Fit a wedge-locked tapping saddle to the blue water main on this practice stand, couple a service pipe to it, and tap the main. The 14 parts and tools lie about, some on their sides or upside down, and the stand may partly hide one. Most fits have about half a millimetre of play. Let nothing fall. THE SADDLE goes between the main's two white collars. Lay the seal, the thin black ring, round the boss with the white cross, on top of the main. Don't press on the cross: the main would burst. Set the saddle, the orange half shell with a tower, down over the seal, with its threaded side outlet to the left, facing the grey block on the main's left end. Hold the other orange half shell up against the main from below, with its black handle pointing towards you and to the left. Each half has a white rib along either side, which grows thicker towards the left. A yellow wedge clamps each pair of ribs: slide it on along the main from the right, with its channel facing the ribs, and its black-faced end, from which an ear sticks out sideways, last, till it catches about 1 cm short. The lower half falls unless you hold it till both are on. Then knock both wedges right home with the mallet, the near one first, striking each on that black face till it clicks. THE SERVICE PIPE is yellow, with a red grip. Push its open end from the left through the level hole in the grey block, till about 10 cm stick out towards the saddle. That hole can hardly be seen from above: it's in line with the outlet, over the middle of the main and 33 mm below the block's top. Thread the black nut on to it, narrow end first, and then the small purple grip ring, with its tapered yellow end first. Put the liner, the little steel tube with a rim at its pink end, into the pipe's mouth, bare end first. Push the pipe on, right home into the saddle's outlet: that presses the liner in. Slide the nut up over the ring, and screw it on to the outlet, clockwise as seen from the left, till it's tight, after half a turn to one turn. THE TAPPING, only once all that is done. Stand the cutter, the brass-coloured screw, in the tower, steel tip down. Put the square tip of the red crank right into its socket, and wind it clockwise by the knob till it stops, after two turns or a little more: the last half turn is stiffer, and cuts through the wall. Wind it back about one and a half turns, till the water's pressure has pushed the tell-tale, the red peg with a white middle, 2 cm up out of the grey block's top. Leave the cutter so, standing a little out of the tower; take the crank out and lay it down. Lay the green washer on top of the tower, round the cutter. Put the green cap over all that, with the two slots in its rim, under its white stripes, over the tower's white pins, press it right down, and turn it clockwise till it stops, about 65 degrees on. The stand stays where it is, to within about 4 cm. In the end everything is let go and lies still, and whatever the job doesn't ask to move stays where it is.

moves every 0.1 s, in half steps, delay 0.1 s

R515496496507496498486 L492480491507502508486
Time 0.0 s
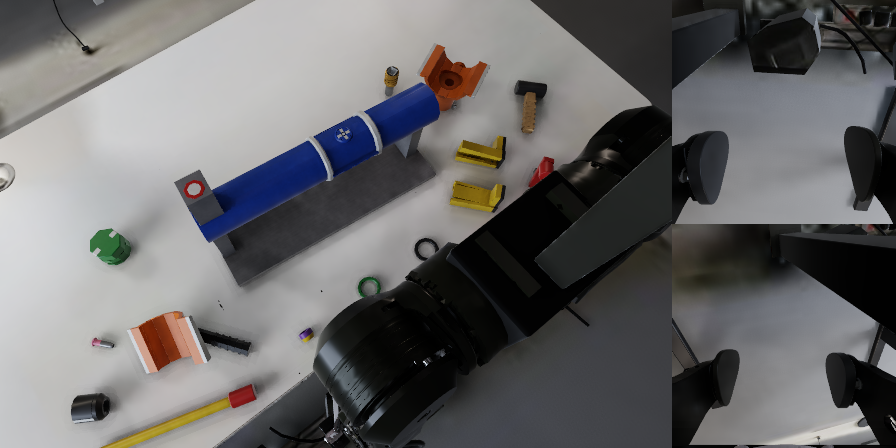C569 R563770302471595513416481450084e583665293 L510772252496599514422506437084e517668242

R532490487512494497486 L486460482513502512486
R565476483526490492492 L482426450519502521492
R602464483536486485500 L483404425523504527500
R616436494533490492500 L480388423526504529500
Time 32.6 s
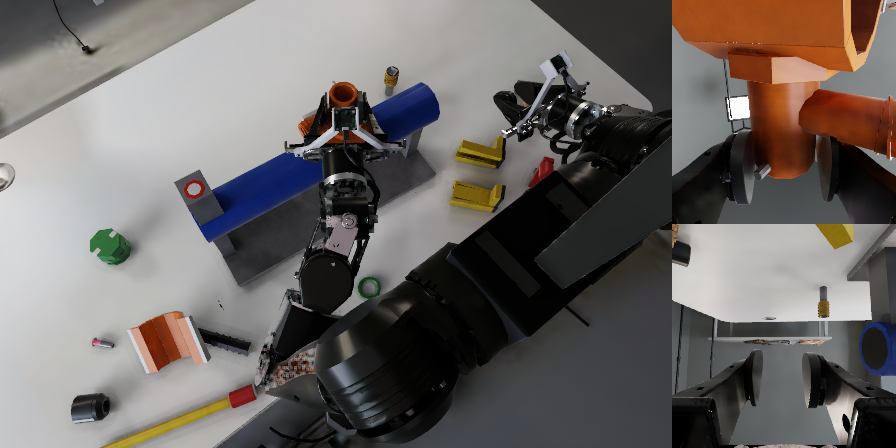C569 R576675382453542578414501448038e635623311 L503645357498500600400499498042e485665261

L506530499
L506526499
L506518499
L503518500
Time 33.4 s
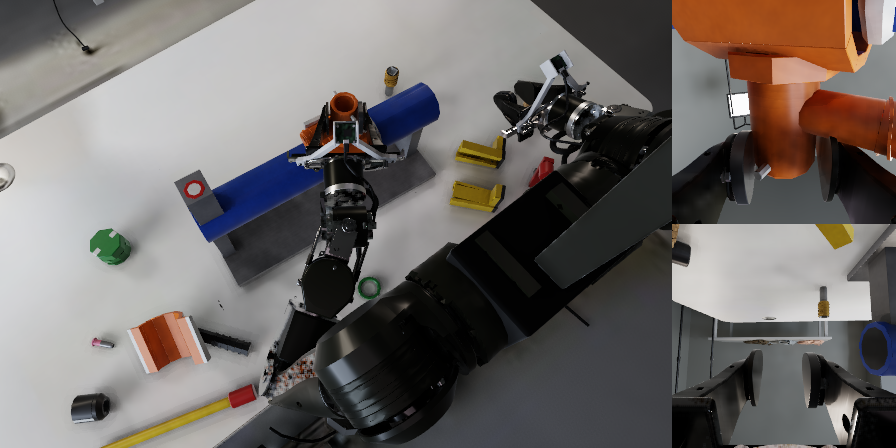C569 R576675382453542578414501448038e635623311 L503649357499496600400499499042e486666258

L500516500493500500490
L500516500493500500490
L502516501493500500490
L502516501493500500490
L500516500
L500514500
L499502502496498499490
L499486502497498500490
L497484500
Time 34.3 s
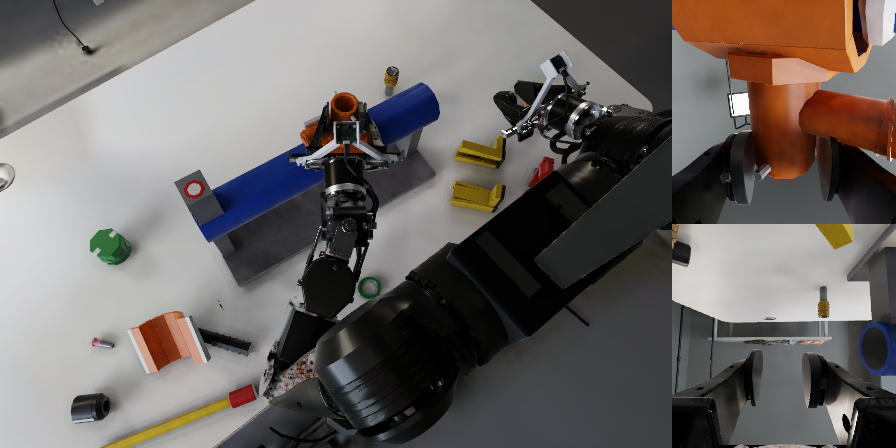C569 R576675382453542578414501448038e635623311 L504650357499499600400499499042e486666258

L491482498
L492494497501500498490
L494502495
L498504499
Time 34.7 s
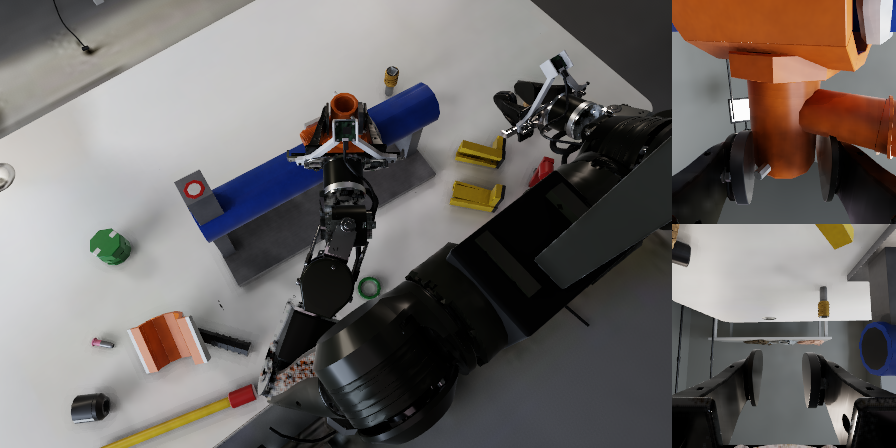C569 R576675382453542578414501448038e635623311 L503650356500500600400500500042e486666259

L503504502
L505510504
L503516502
L502516501
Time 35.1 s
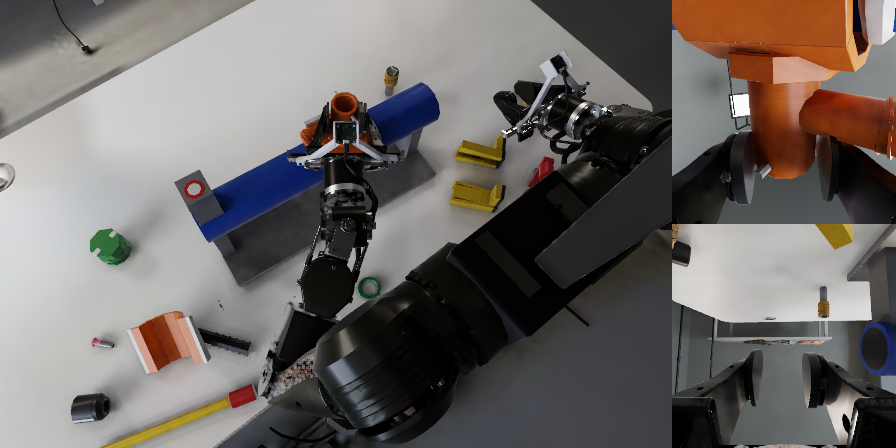C569 R576675382453542578414501448038e635623311 L504649357499497600400499499042e486666258

L502516501
L500514500
L500514500
L500514500
L502514501
L502514501
L502514501
L500502500
L499488502497500500490
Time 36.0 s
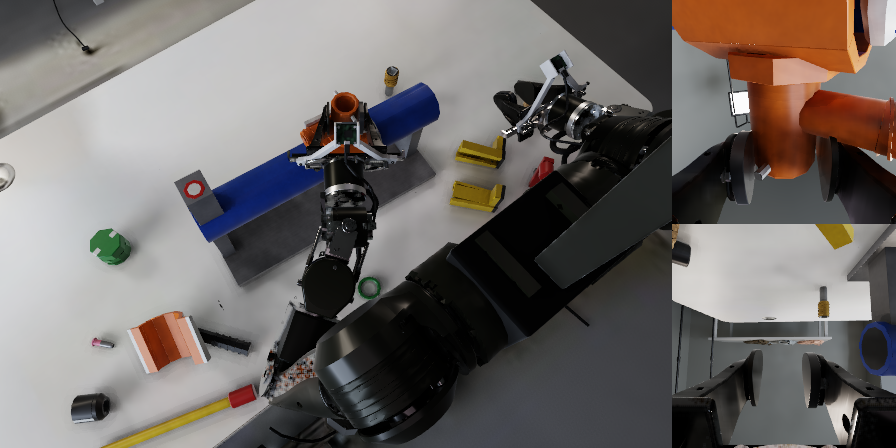C569 R576675382453542578414501448038e635623311 L504650357499497600400498499042e486666259

L503482502
L505478504500500500490
L505492504
L506500502500500500490
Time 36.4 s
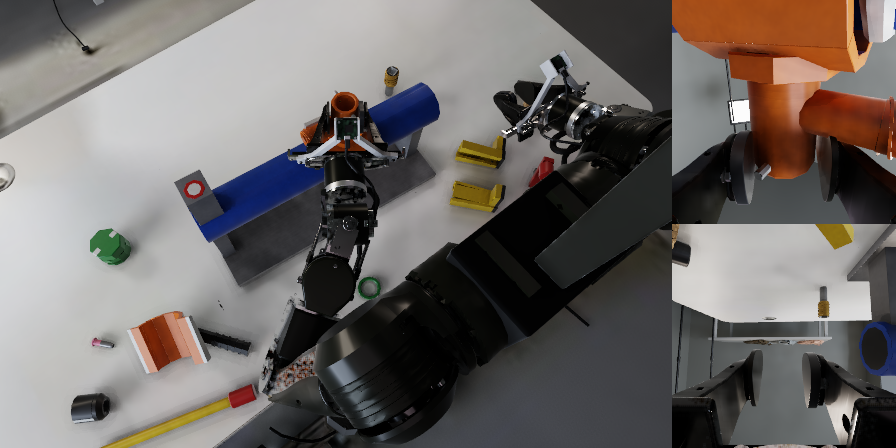C569 R576675382453542578414501448038e635623311 L504650357499501600400498499042e486666259

L504506498
L500508497
L498512496
L497516498501500498490
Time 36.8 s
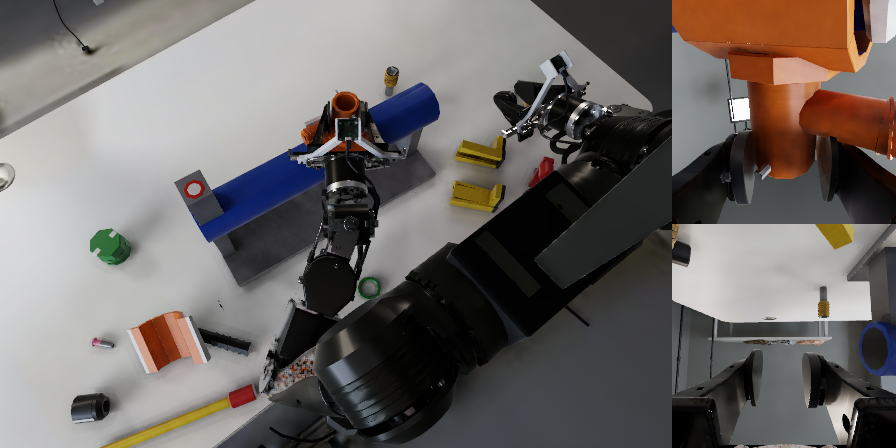C569 R576675382453542578414501448038e635623311 L504650357499499600400498499042e486666259

L498514499
L497514500
L497516500
L497514500
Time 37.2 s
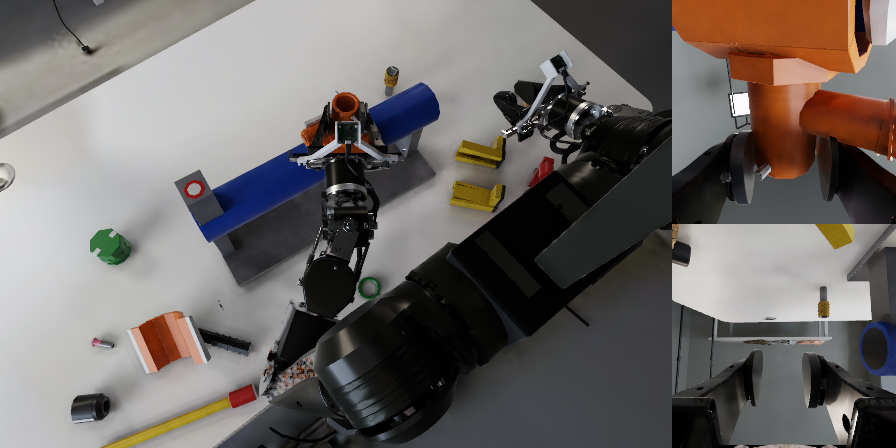C569 R576675382453542578414501448038e635623311 L504650357499497600400498499042e486666259

L497516500
L498516499
L497516500
L497514500
L497500500497500498490
L497486500498500499490
L496484499
L494482495501498498490
L495492494
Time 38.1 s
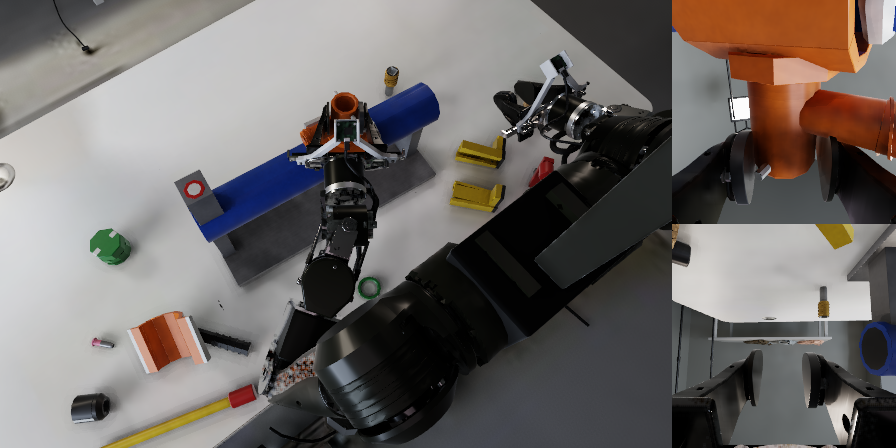C569 R576675382453542578414501448038e635623311 L504650357499500600400499499042e486666259

L496500495501500498490
L500504500
L503506502
L503510502
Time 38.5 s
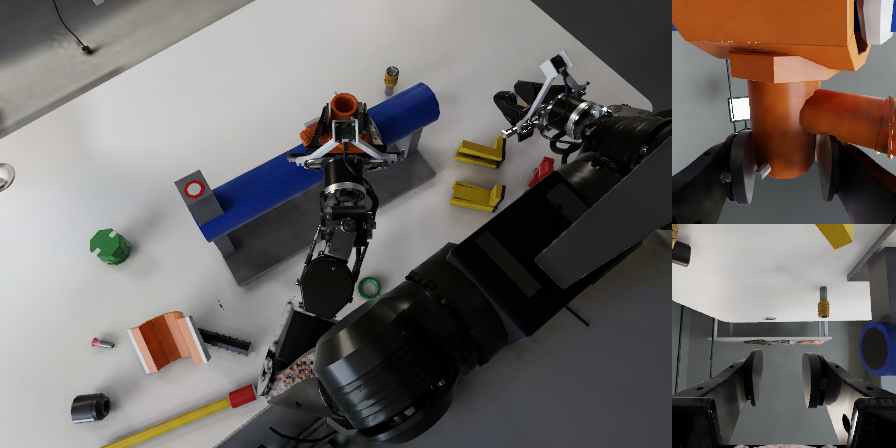C569 R576675382453542578414501448038e635623311 L503650356499499600400500499042e486666259

L503514502
L502516501
L502516501
L502514501
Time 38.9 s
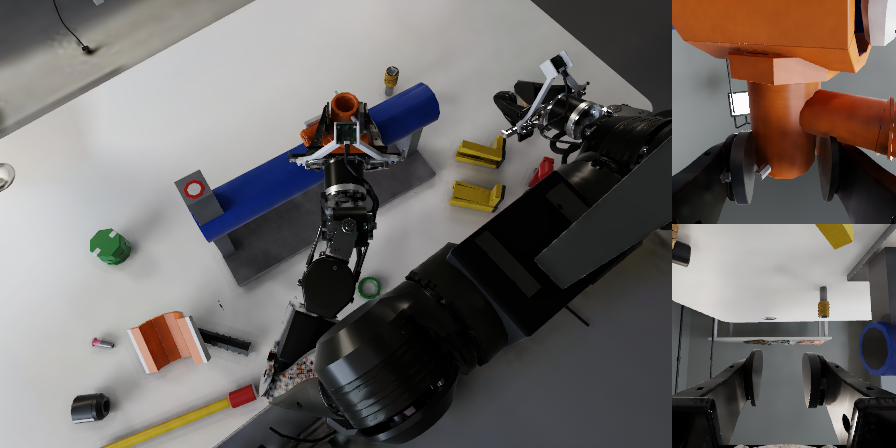C569 R576675382453542578414501448038e635623311 L504650357499496600400499499042e486666258

L502514501
L500514500
L500514500
L502514501
L502514501
L499502502497500500490
L497488500
L494486501
L492482501
L493494500500500497490
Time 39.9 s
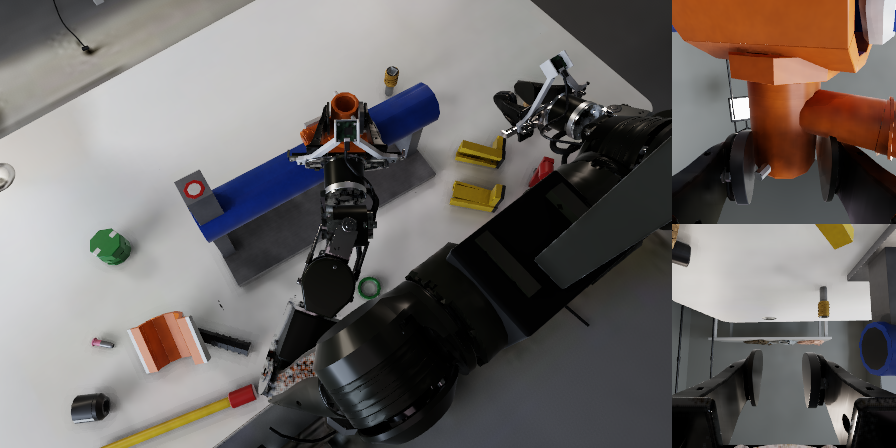C569 R576675382453542578414501448038e635623311 L503650357499500600400499499042e486666259

L494502498
L498506499
L504504498
L506510499
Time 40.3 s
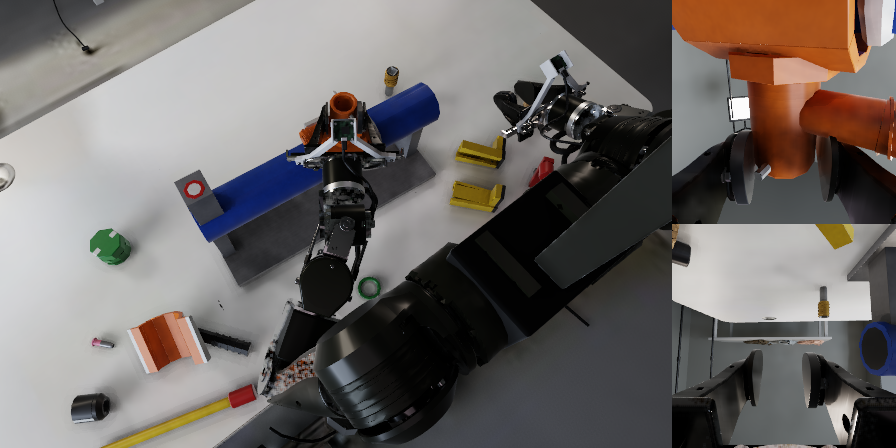C569 R576675382453542578414501448038e635623311 L503650357499499600400500499042e486666259

L504514501500500503490
L503514500
L500514500
L502514501
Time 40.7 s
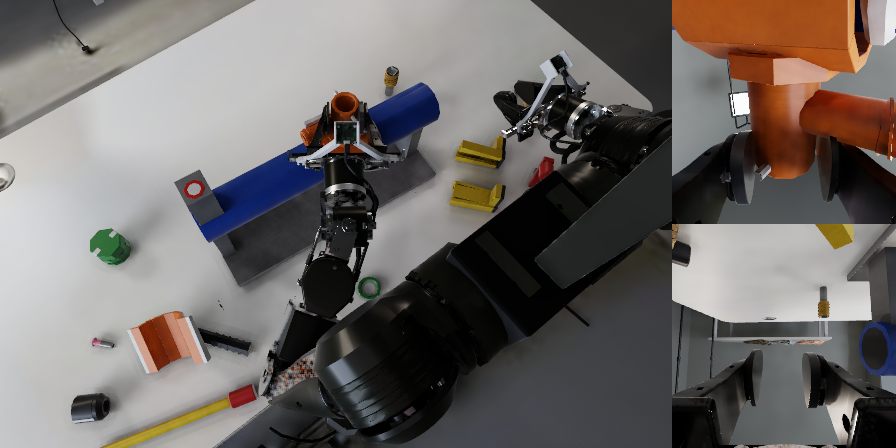C569 R576675382453542578414501448038e635623311 L504650357499497600400498499042e486666259

L502514501
L500514500
L500514500
L500514500
L500514500
L499500502
L499488502498498499490
L502484501
L504480501
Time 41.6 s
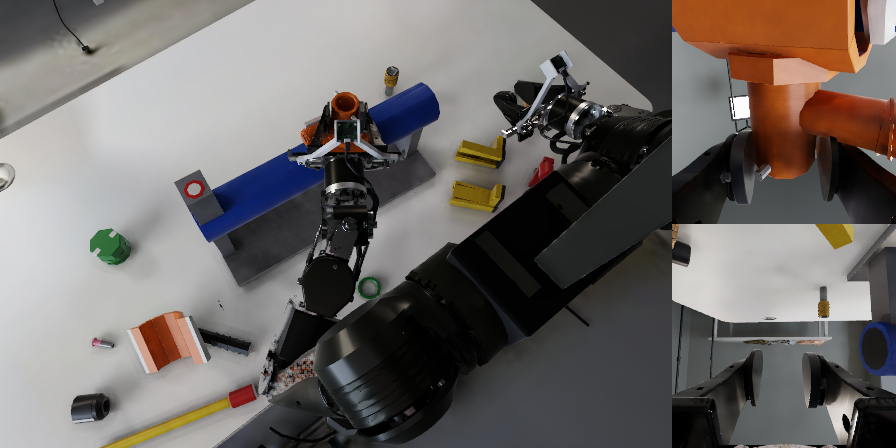C569 R576675382453542578414501448038e635623311 L504650357499499600400498499042e486666259

L506492499500500500490
L506502499499500502490
L503506500
L498508499500502497490
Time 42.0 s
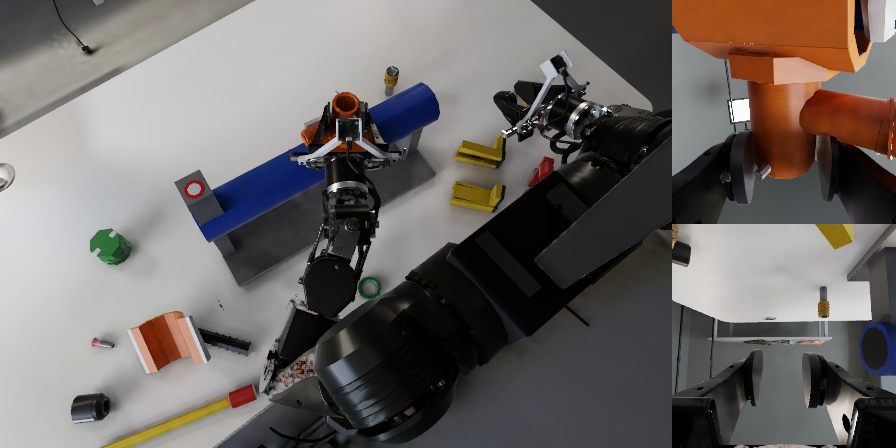C569 R576675382453542578414501448038e635623311 L504650357498500600400497498042e486666259

L497510500
L496514499
L498514499
L498514499
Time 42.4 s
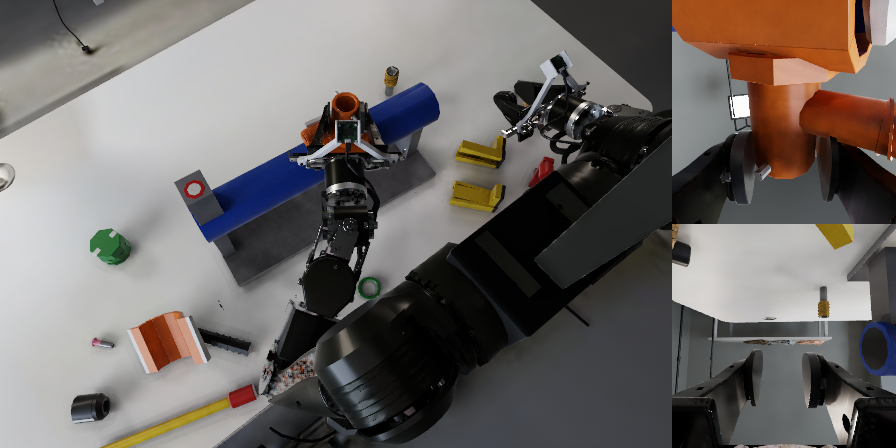C569 R576675382453542578414501448038e635623311 L504650357499498600400498499042e486666259

L497514500
L497514500
L497514500
L497514500
L498514499
L497514500
L497500500498500499490
L497486500501500498490
L498482503
L501480506500500500490
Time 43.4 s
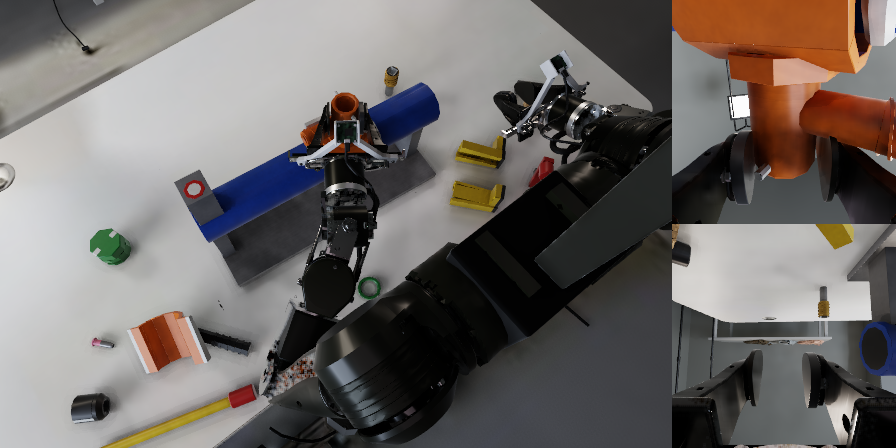C569 R576675382453542578414501448038e635623311 L503650357499499600400499499042e486666259

L504490505499500502490
L505500504499500502490
L501506498
L499510494
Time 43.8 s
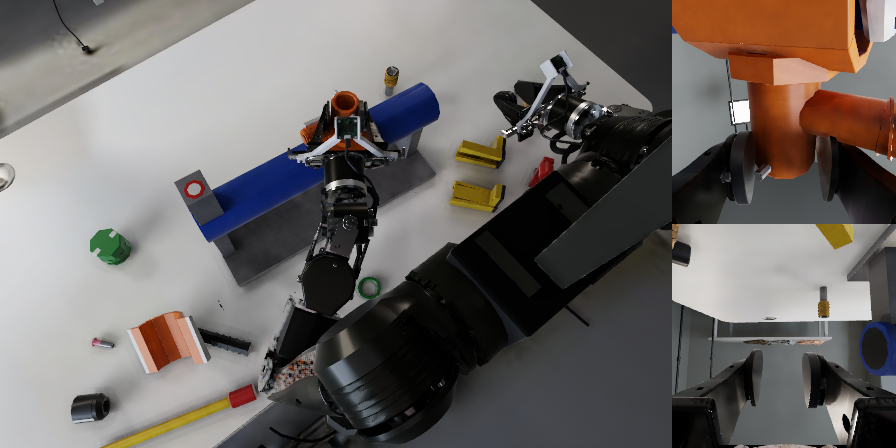C569 R576675382453542578414501448038e635623311 L504650357499501600400498499042e486666260

L498512496501500498490
L498514496501500498490
L498514499
L498514499
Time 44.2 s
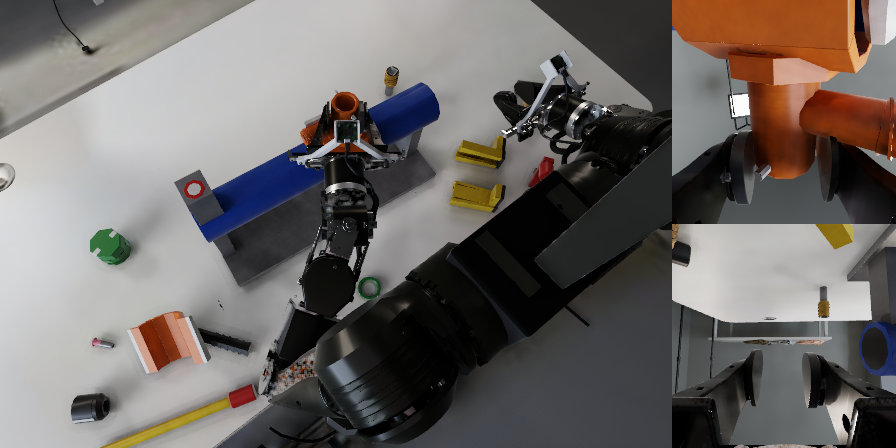C569 R576675382453542578414501448038e635623311 L504649357499497600400498499042e486666259

L498514499
L498516499
L497516500
L497514500
L497514500
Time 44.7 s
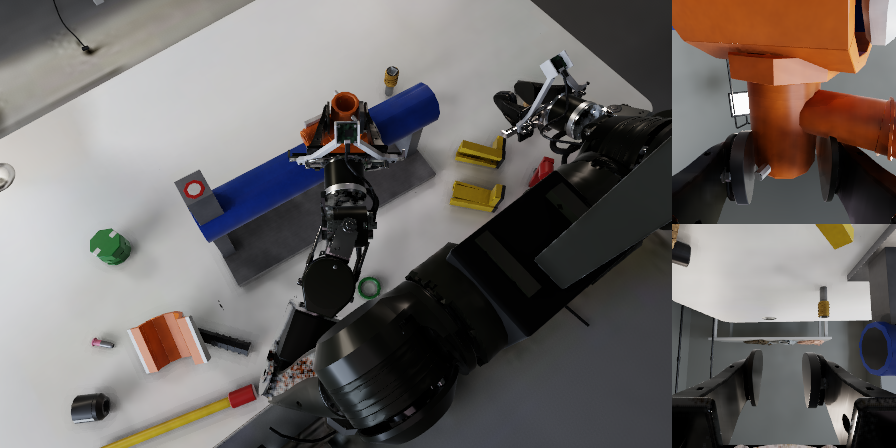C569 R576675382453542578414501448038e635623311 L504649357499497600400498499042e486666259

L498514499
L497502500497498498490
L496488502
L496484499
L492480497
L489488494
L486494492504498498490
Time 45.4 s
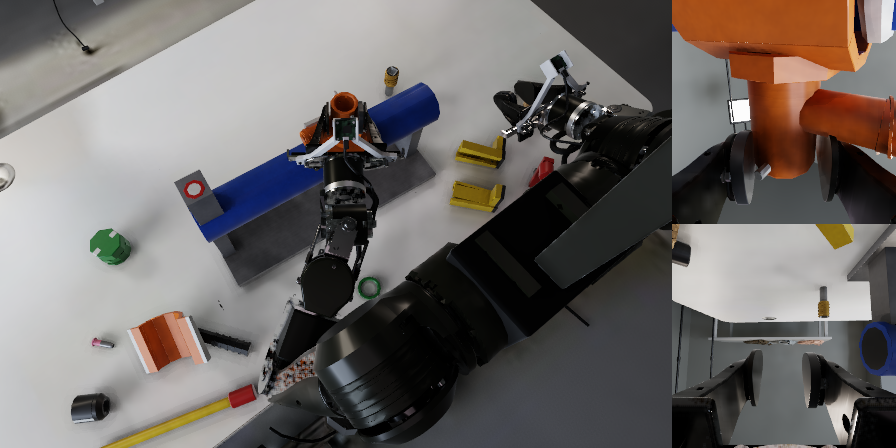C569 R576675382453542578414501448038e635623311 L503650357499501600400500499042e486666259

L492500494
L498502499504500501490
L502502501502500501490
L505506504500500503490
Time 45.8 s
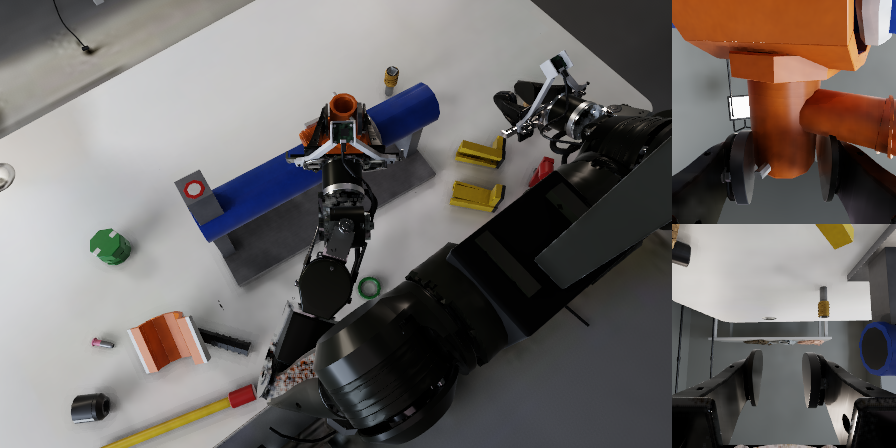C569 R576675382453542578414501448038e635623311 L503650356500499600400501500042e486666258

L505508504
L504514505500498503490
L502514504
L502514501
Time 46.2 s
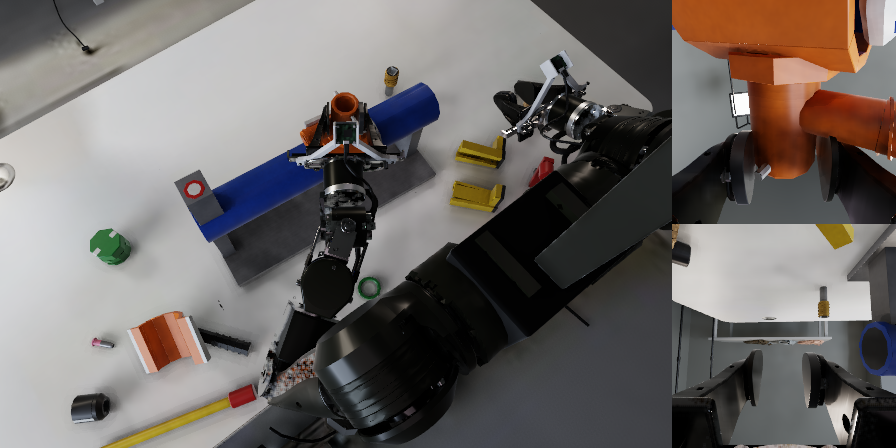C569 R576675382453542578414501448038e635623311 L504650357500497600400498500042e486666258

L500514500
L500514500
L500514500
L500514500
L500514500
L500514500
L499500502
L497488500498500499490
L502484501
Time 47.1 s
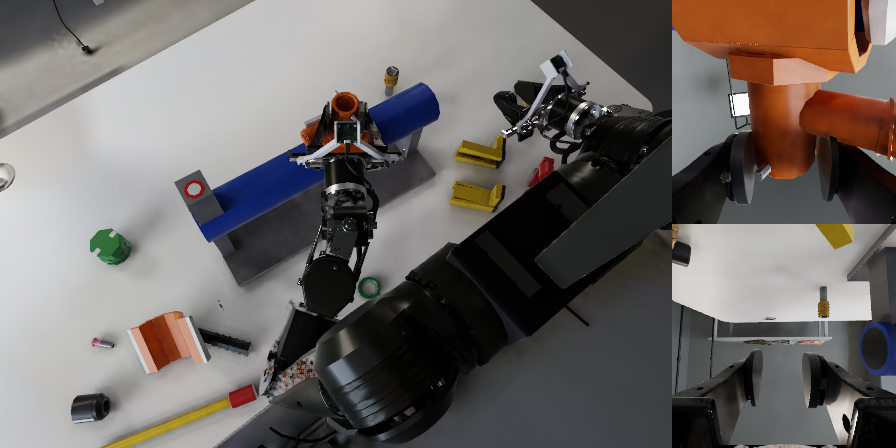C569 R576675382453542578414501448038e635623311 L504650357499498600400499499042e486666259

L505480504500500500490
L509488504499500502490
L512494507499500502490
L509502502
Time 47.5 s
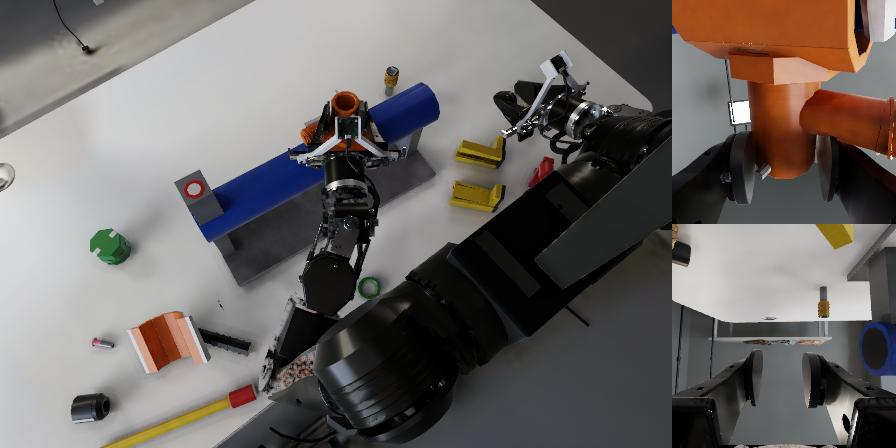C569 R576675382453542578414501448038e635623311 L504650357498501600400497498042e486666260

L506504499
L497506498
L492506497502500497490
L495510496
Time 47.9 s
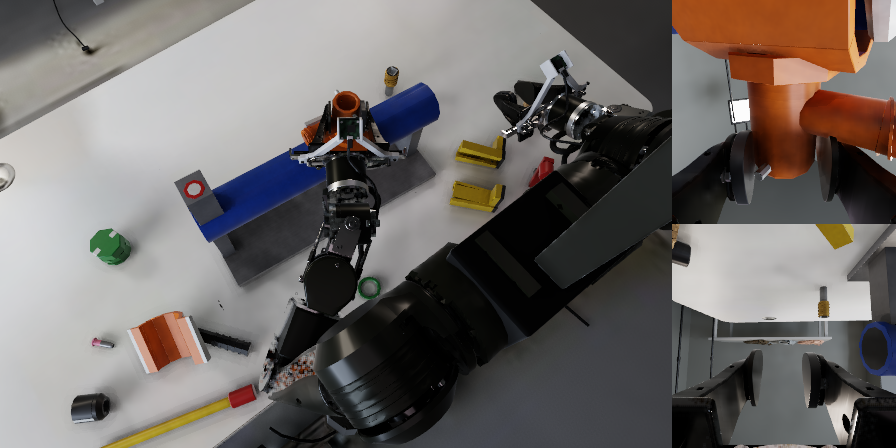C569 R576675382453542578414501448038e635623311 L504650357499499600400498499042e486666260

L497514498
L498514499
L498514499
L498514499
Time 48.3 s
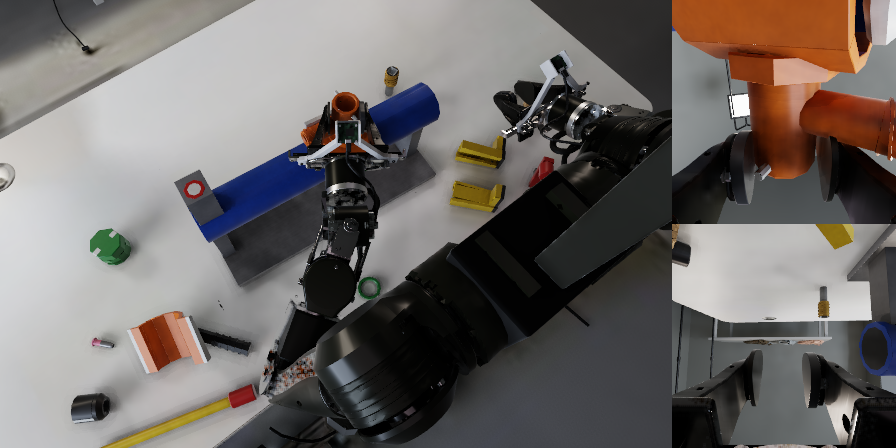C569 R576675382453542578414501448038e635623311 L504650357499497600400498499042e486666259

L498514499
L498514499
L498514499
L497514500
L498514499
L497494500500500497490
L496474499504498495490
L496456499
L496440499504498498490
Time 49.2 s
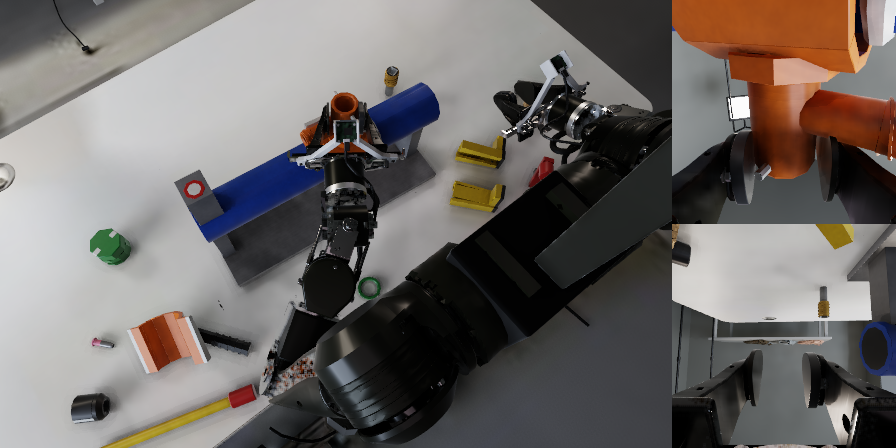C569 R576675382453542578414501448038e635623311 L503650357498500600400500498042e486666259

L461440482506496502490
L426448463509494504490
L412470455506496505490
L420482453506498505490
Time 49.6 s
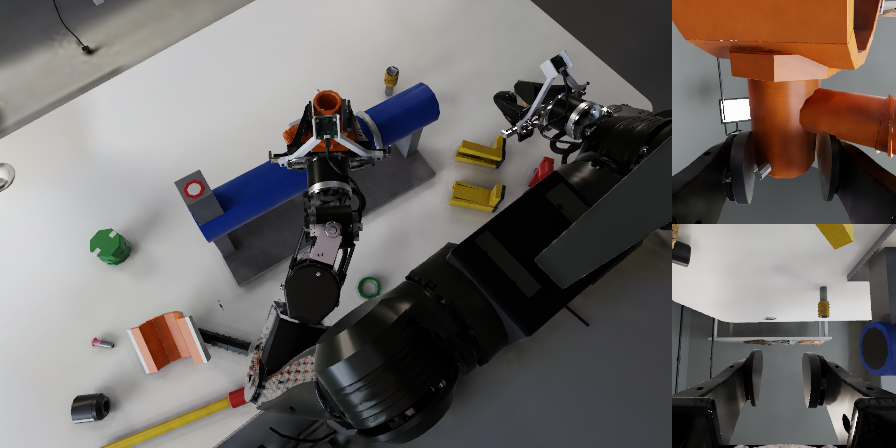C569 R576675382453542578414501448038e635623311 L495644352496502600400501496042e481664256

L444482461506500502490
L464484471506502499490
L486480485508504499490e497494480
L496480492509502502490
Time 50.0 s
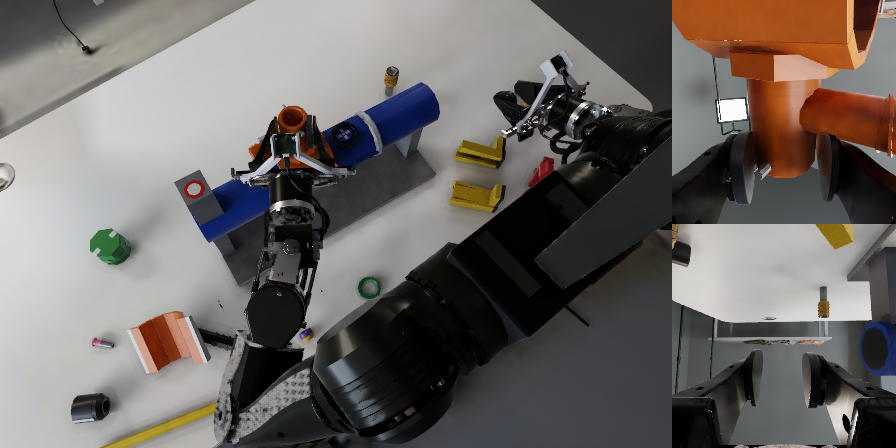C569 R576675382453542578414501448038e635623311 L485644346497503600400501497042e474659247

L502482497509500502490
L504480498509500502490
L504480501509500502490
L504480501508502499490
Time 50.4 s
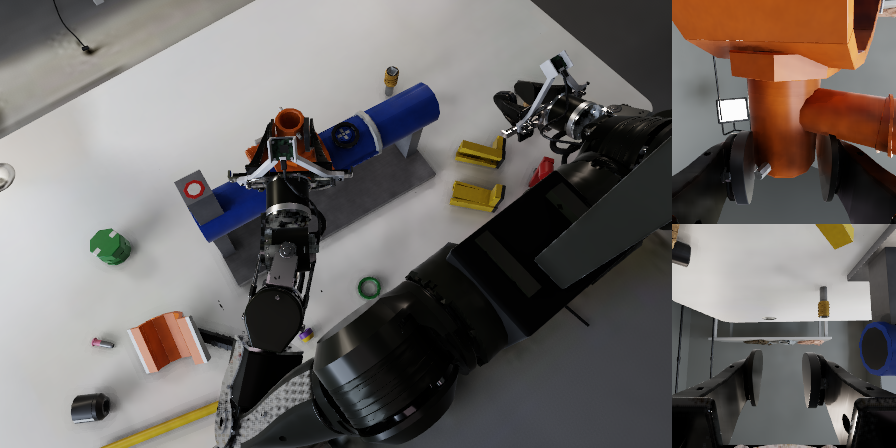C569 R576675382453542578414501448038e635623311 L484644346497502600400500497042e475659246

L503484500506502499490
L501490498
L500494500
hold
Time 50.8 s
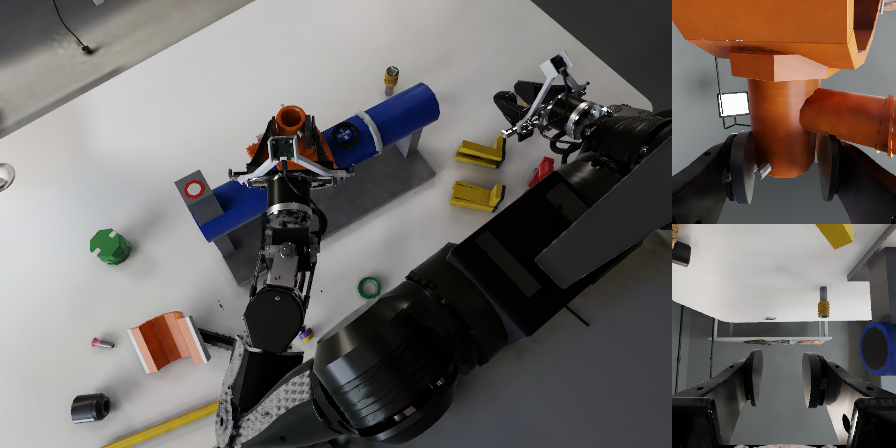C569 R576675382453542578414501448038e635623311 L485642345498500600400501498042e475660247

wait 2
L523502509
L546504519503502500490
L581506532504506498490
L592506540504504501490
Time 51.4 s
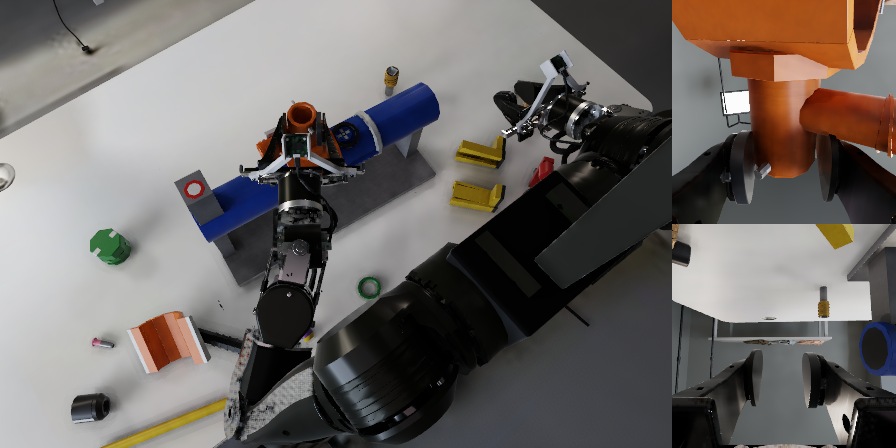C569 R576675382453542578414501448038e635623311 L490642348498498600400499498042e478661249

L583508539504502501490
L565506533505500504490
L536518519502496504490
L518526509502498504490
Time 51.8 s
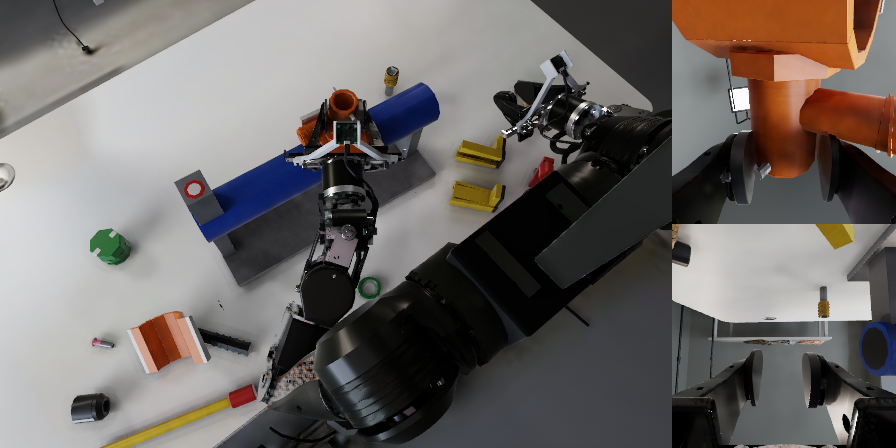C569 R576675382453542578414501448038e635623311 L505644354499494600400495498042e487666257

L506528502
L501530498
L501522498498500499490
L500518500
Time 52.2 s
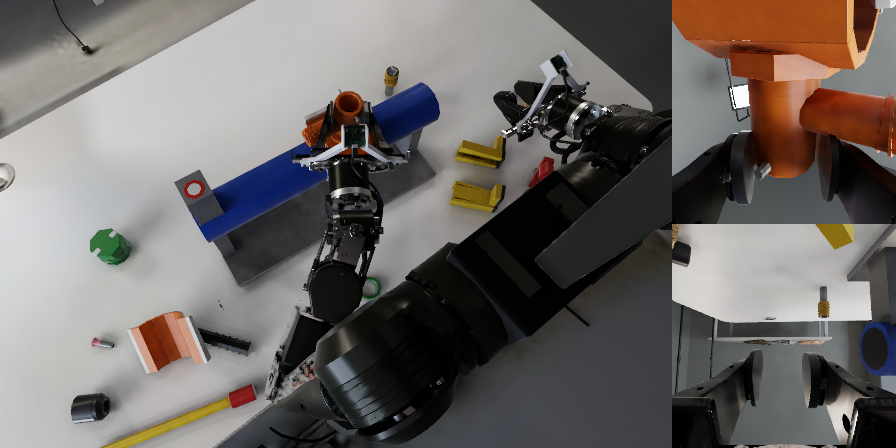C569 R576675382453542578414501448038e635623311 L505647355498492600400494497042e488667257

L499510504
L498502506495500496490
L497504508492500494490
L496502509494498495490
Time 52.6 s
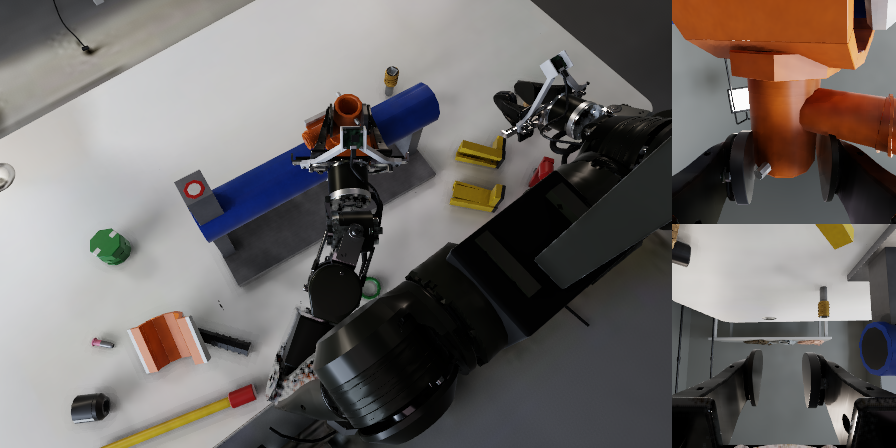C569 R576675382453542578414501448038e635623311 L504649355498495600400496497042e488667257

L496498509495498496490
L496500509494500495490
L497506508494500495490
L496510505495500496490
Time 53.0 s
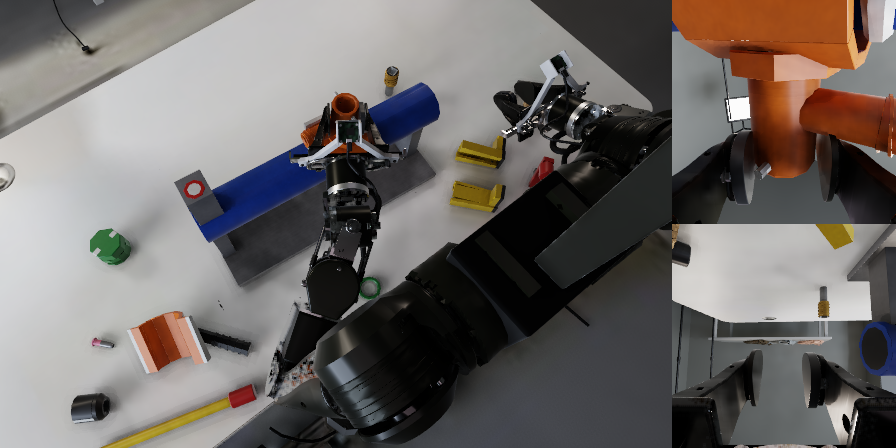C569 R576675382453542578414501448038e635623311 L503649357497500600400499497042e488667259

L500518503
L502522501
L503522500
L503518500
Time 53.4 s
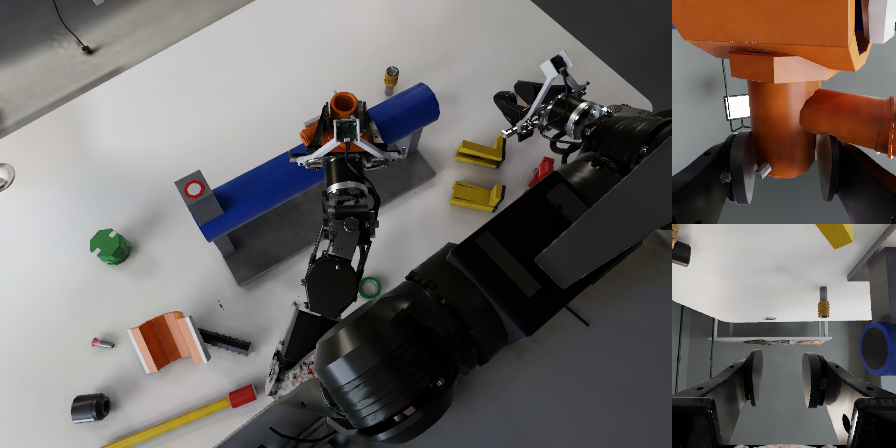C569 R576675382453542578414501448038e635623311 L503649357497498600400500497042e488667259

L500518500493500500490
L500518500493500500490
L500518500493500500490
L502518501493500500490
L500516500493500500490
L500516500
L500498500496500499490
L500482503
L504482498502502501490
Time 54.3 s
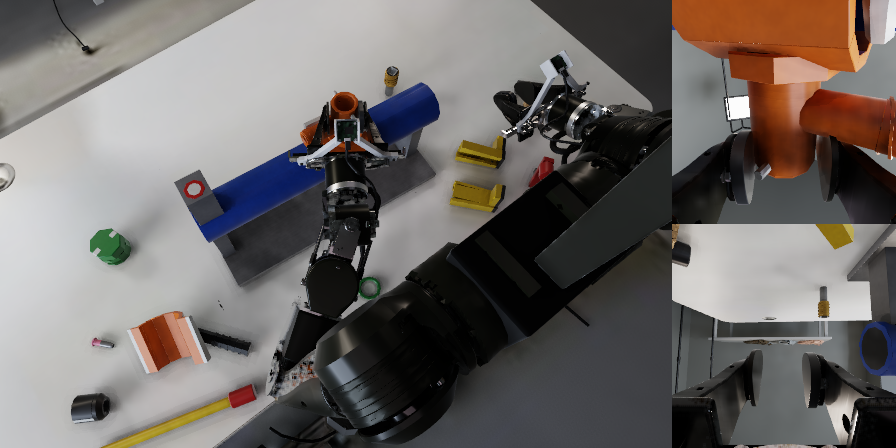C569 R576675382453542578414501448038e635623311 L503650357497501600400499497042e488667259

L507486490505502504490
L511492481514502508490
L515496476522500514490
L511504478519500511490
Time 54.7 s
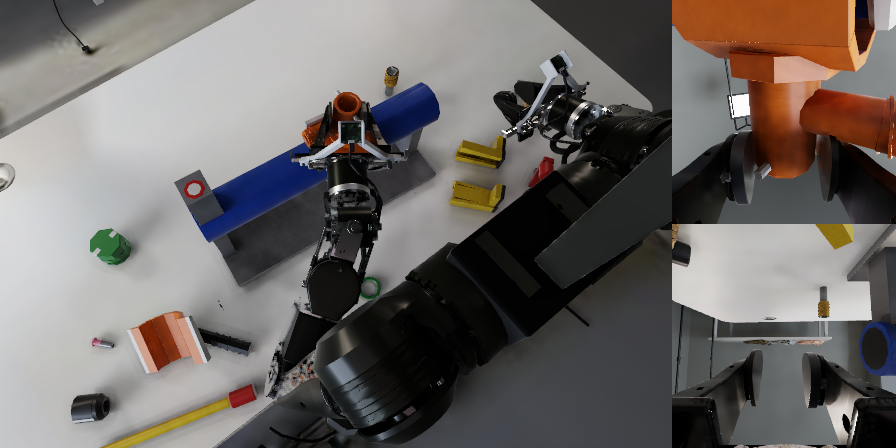C569 R576675382453542578414501448038e635623311 L505648355498493600400494497042e488667257

L508504486516500509490
L506500489515500506490
L504498491514500505490
L502496494508500503490
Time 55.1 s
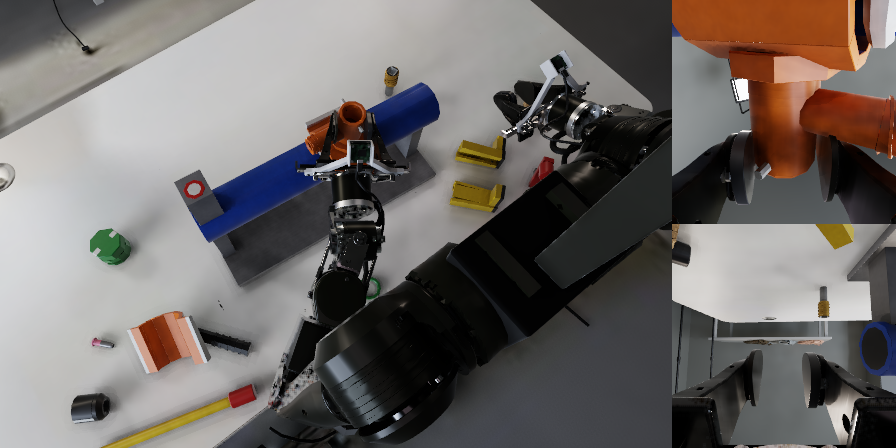C569 R576675382453542578414501448038e635623311 L506650353498485599401490497042e490667254

L500494497
L501494498
L501494498
L501494498
L500494497
L498496499
hold
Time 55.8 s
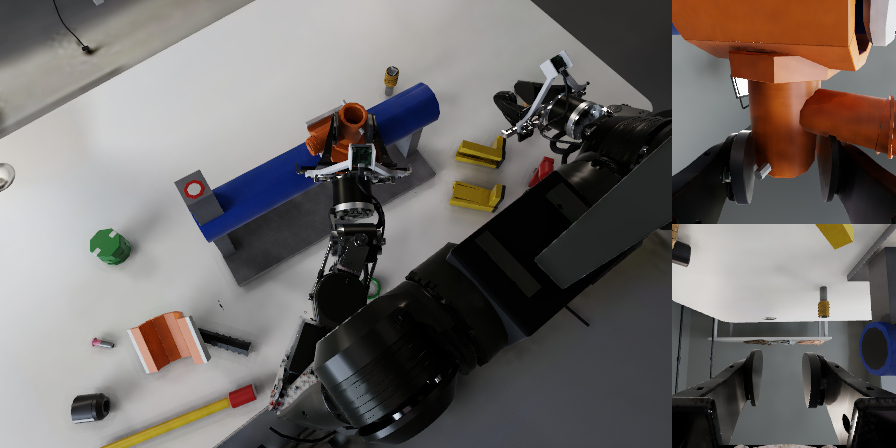C569 R576675382453542578414501448038e635623311 L506650353498484599401489497042e490667253

hold
hold
L496490505498500496490
L496484509496500492490
L495486514492500491490
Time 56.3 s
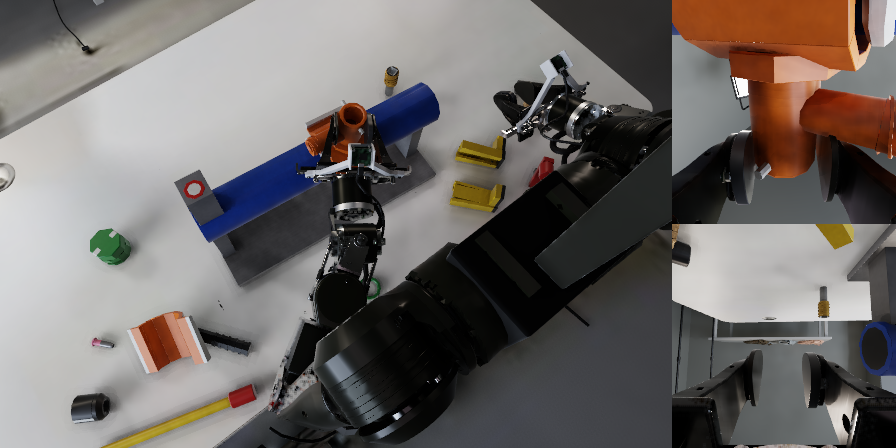C569 R576675382453542578414501448038e635623311 L506650353498486599400491497042e489667254

L494488515490500493490
L494490515490502493490
L492492514489502492490
L492494514489500492490
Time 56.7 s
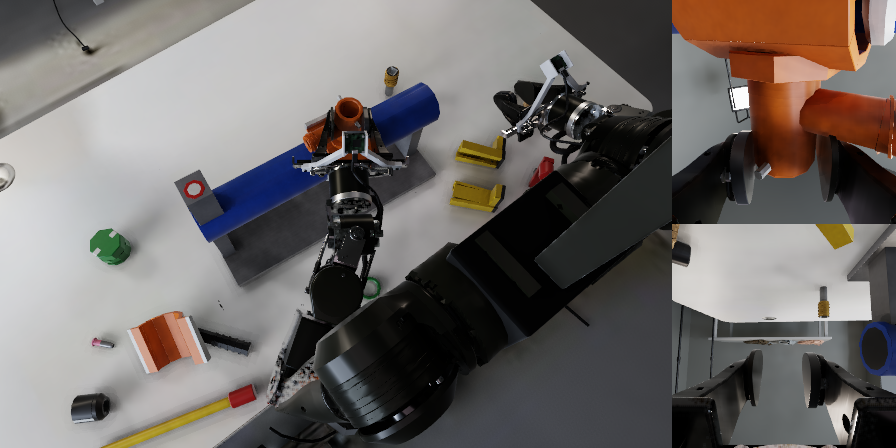C569 R576675382453542578414501448038e635623311 L505650355498495600400496498042e489667257

L493494512490500493490
L496500509492500494490
L497506508494500495490
L499510504
